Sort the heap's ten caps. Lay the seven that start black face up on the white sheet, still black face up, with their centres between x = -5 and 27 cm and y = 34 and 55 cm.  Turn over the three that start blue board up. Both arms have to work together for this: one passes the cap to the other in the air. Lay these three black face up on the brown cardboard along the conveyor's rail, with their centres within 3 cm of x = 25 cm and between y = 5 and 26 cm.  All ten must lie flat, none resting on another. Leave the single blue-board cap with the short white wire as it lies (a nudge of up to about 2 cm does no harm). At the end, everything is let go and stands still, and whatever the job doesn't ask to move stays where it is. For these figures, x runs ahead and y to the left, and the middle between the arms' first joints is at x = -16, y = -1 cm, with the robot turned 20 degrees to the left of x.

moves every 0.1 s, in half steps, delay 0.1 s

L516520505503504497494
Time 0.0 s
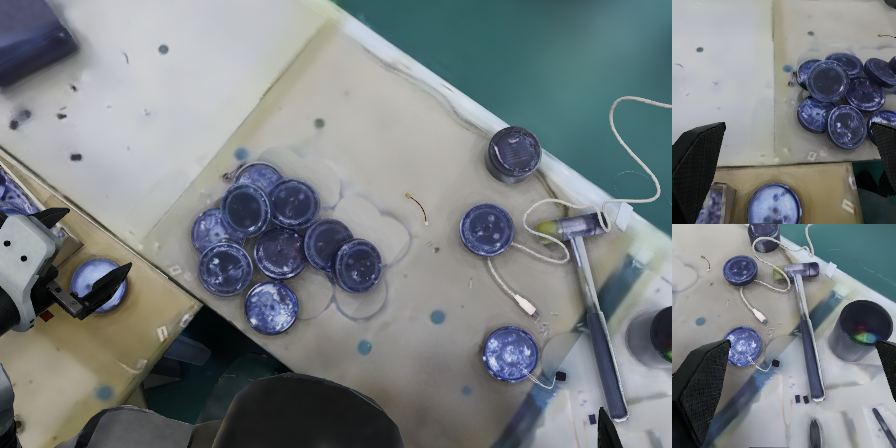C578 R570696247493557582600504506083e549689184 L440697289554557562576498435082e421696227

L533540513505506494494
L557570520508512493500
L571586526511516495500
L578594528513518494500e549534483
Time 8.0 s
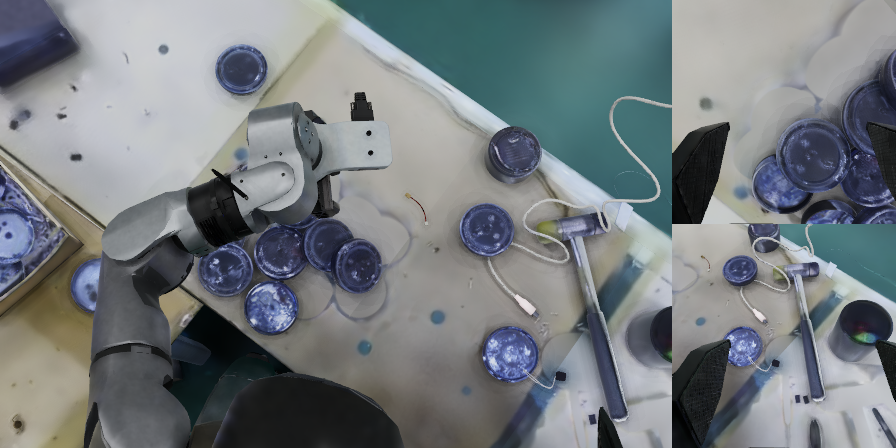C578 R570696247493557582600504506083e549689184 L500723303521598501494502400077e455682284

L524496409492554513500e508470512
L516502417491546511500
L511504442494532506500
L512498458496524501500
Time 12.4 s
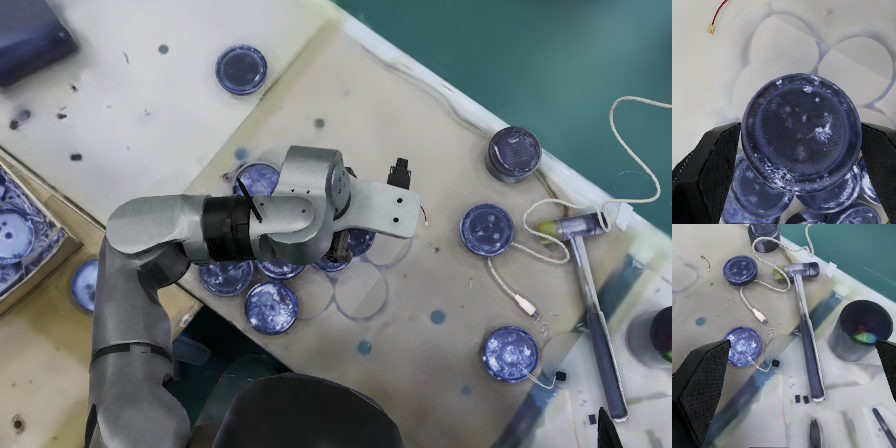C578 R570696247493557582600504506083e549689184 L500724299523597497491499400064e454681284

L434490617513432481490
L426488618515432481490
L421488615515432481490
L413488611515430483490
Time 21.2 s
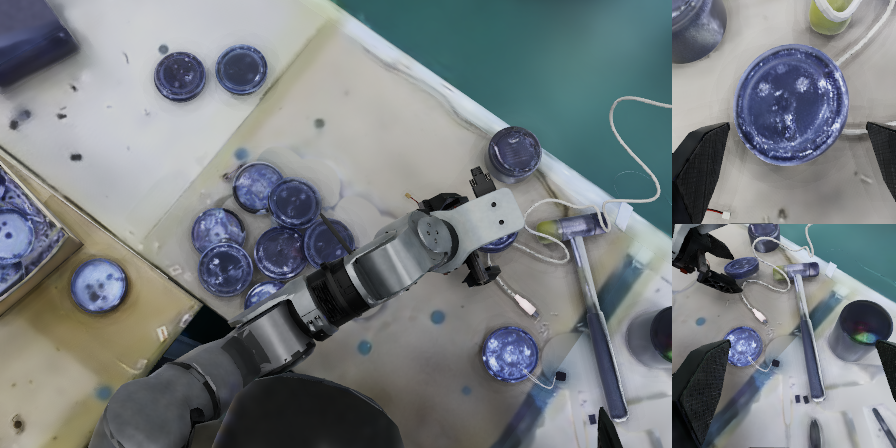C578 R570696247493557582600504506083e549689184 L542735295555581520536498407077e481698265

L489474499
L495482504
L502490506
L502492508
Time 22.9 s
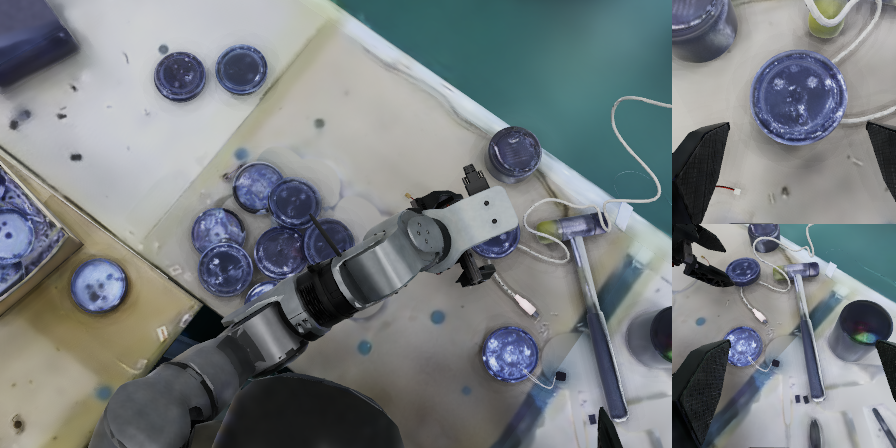C578 R570696247493557582600504506083e549689184 L542733296558580517536494407077e481697266

L529536506481498491500
L528534502488500495500
L525526499492502496500
L514514498
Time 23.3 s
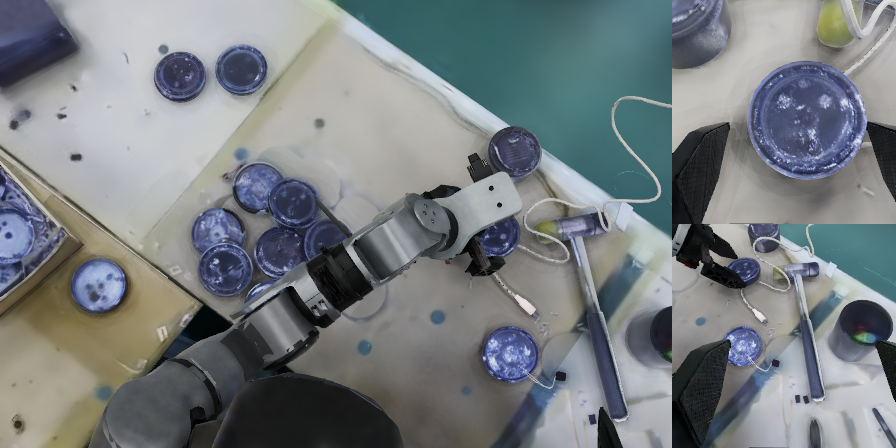C578 R570696247493557582600504506083e549689184 L545738298559580513537488408077e483695267

L507506496
L505498494
L506498494
L505498494497500499462
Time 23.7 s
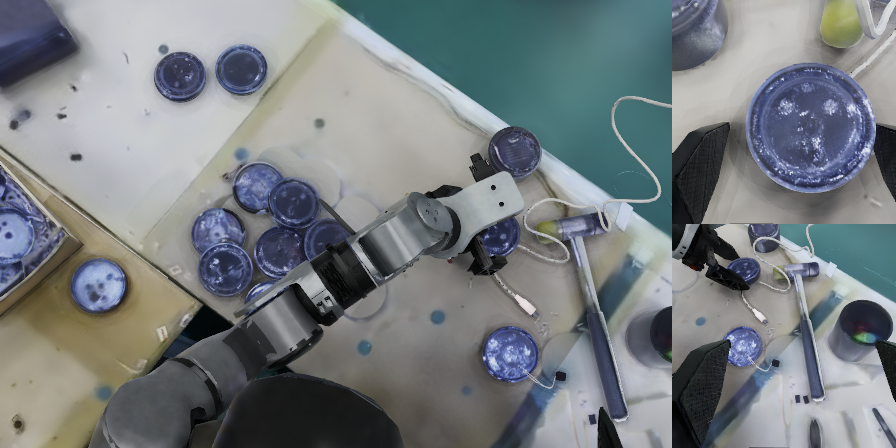C578 R570696247493557582600504506083e549689184 L546739298559579513537487408071e483694267

L505498494497500499462
L503498497499500498475
L502498499500500500477
L502500499500500500477
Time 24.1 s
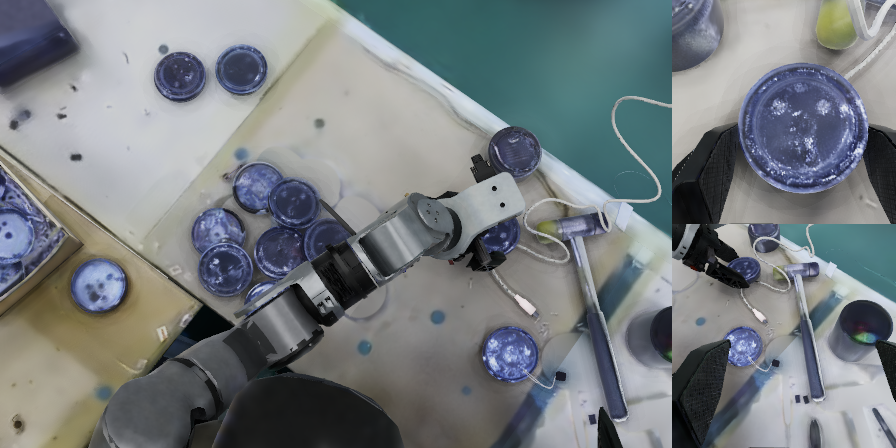C578 R570696247493557582600504506083e549689184 L546739297560579512536486408064e484694267

L502500499500500500477
hold
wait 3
L489484497
L475468495
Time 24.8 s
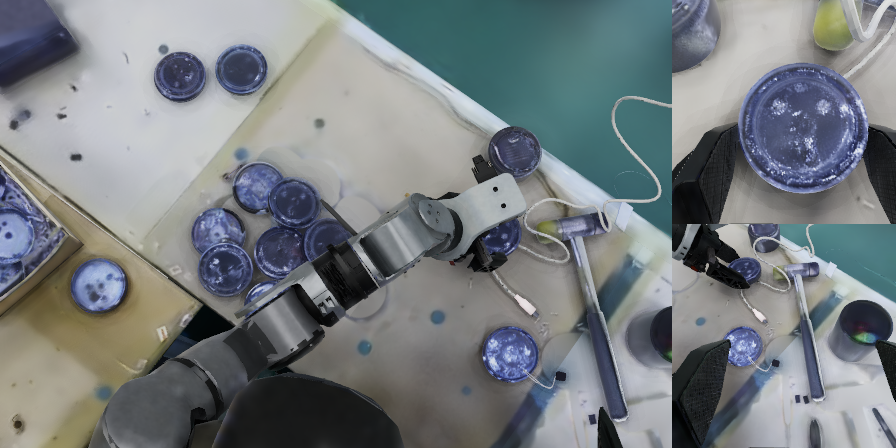C578 R570696247493557582600504506083e549689184 L546738297560579512537486408064e483695267

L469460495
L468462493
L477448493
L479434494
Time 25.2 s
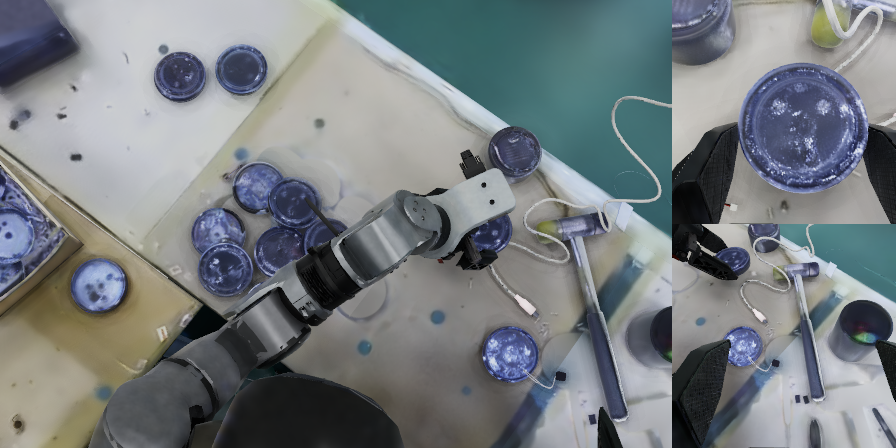C578 R570696247493557582600504506083e549689184 L541731297560579513537487408064e480696268

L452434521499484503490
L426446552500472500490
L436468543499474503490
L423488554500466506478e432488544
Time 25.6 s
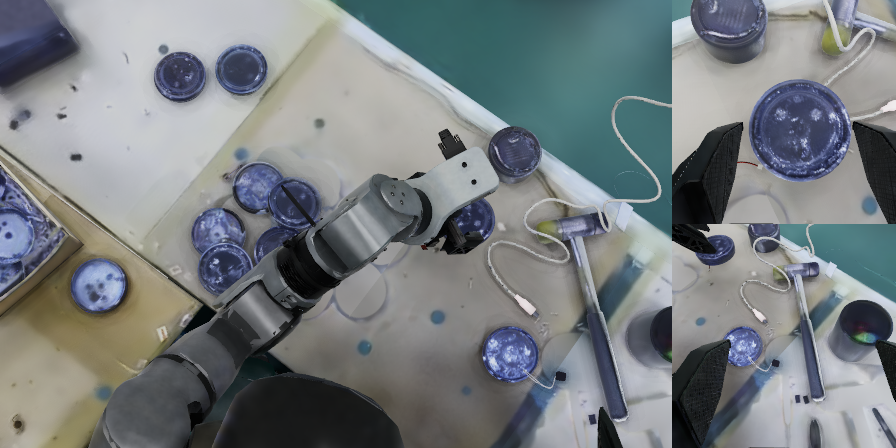C578 R570696247493557582600504506083e549689184 L531721305556579524549491414042e474695273

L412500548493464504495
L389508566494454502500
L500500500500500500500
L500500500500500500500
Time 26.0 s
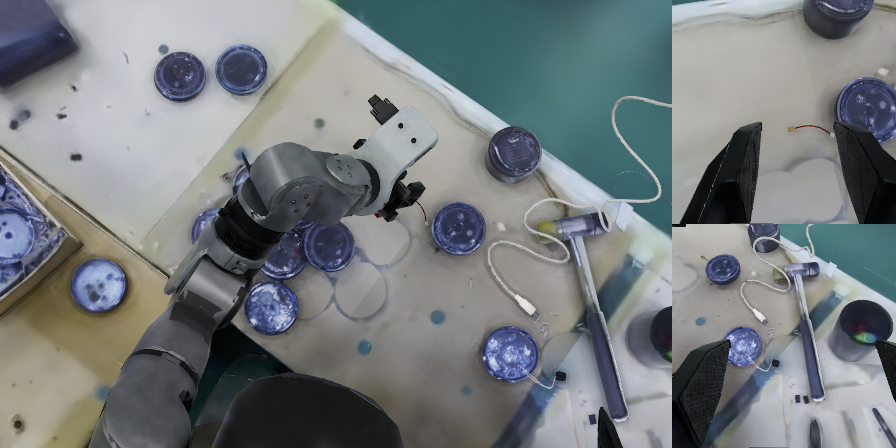C578 R570696247493557582600504506083e549689184 L521721311551580530561491421039e467694276

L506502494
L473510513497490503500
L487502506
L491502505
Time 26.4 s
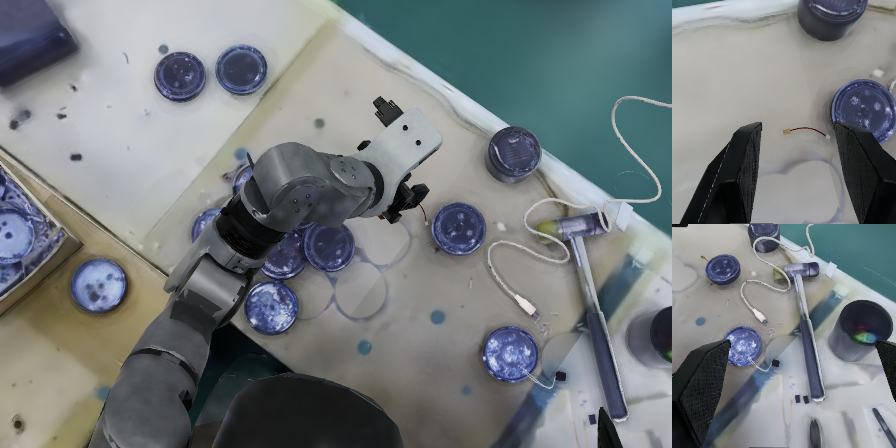C578 R570696247493557582600504506083e549689184 L521721311551581530561491422039e467693277

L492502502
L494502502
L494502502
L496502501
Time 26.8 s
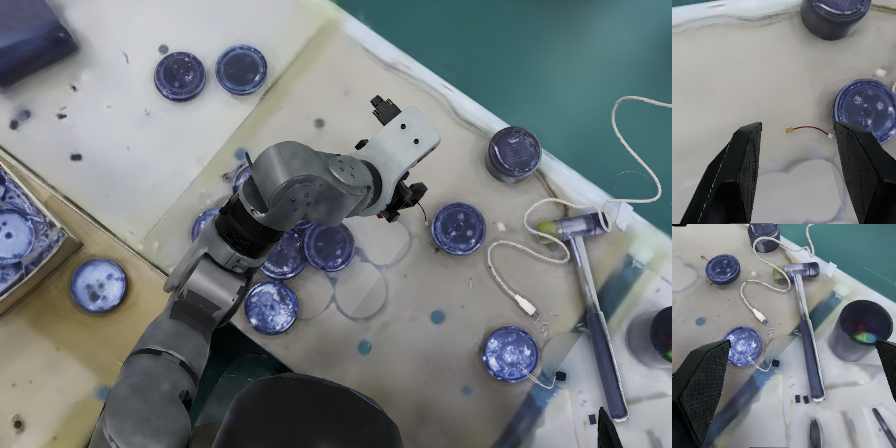C578 R570696247493557582600504506083e549689184 L521721311550581530562491422039e467694277

hold
hold
L511512476504506501538
L524522450509510503538
L537526432514516504525
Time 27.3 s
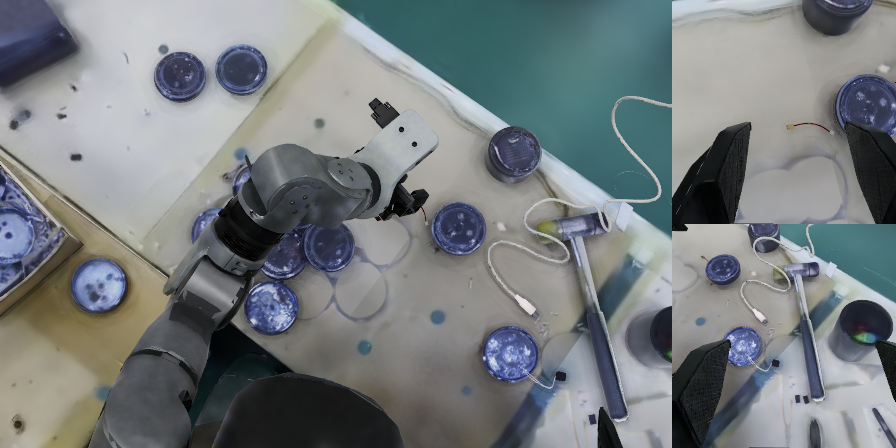C578 R570696247493557582600504506083e549689184 L521724308550581530561492421071e467696274

L543524430516518503506
L532520448516514505500
L527514460514510504500
L517504480509504501500e496502499
